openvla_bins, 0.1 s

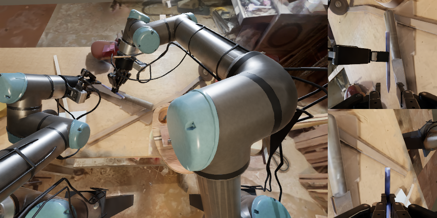R -216 -86 726, -43 78 46, -41 29 -87, 8. L -284 -96 691, 33 -14 93, -42 86 28, 30. Camera 757, 1 -45 -90

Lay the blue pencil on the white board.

128 128 128 128 128 128 0 129 128 131 128 128 128 87
